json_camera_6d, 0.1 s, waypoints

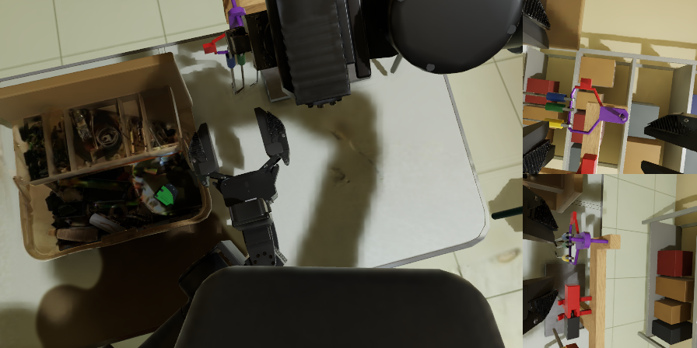R 9 -194 527, -13 -37 92, 97 -26 3, 40. L -53 -102 644, -26 -95 18, 96 -27 -6, 81. Camera 780, 0 -23 -97
{"right": {"position": [0.009, -0.194, 0.527], "rotation": [-0.225, -0.891, -0.394, 0.966, -0.257, 0.028], "gripper": 0.040}, "left": {"position": [-0.053, -0.102, 0.644], "rotation": [-0.102, -0.157, -0.982, 0.960, -0.273, -0.056], "gripper": 0.081}}

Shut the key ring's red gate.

{"right": {"position": [0.008, -0.194, 0.528], "rotation": [-0.224, -0.890, -0.397, 0.966, -0.258, 0.032], "gripper": 0.041}, "left": {"position": [-0.051, -0.097, 0.649], "rotation": [-0.093, -0.160, -0.983, 0.963, -0.267, -0.048], "gripper": 0.080}}
